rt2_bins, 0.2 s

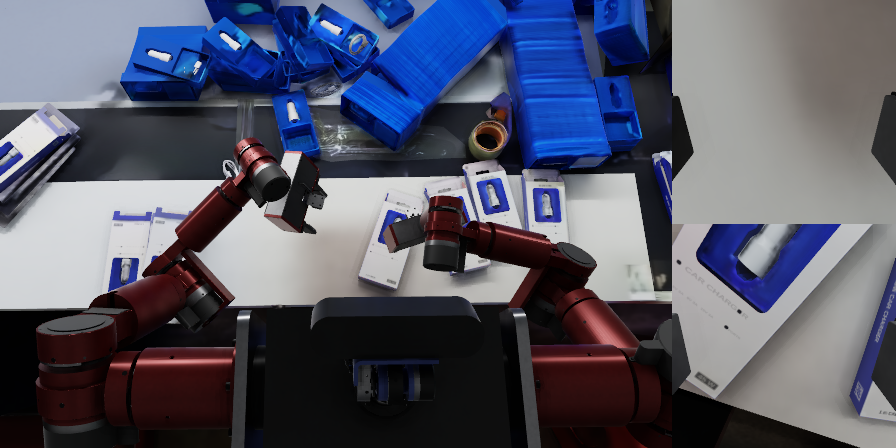R 314 -107 101, 7 8 -99, 32 -95 -5, 78. L 385 110 80, -11 -39 -92, -96 28 0, 78. Camera -16 48 1285, 29 1 -96, -1 -100 -1

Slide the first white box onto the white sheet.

0 128 128 128 128 128 128 22 128 128 128 128 128 128 0
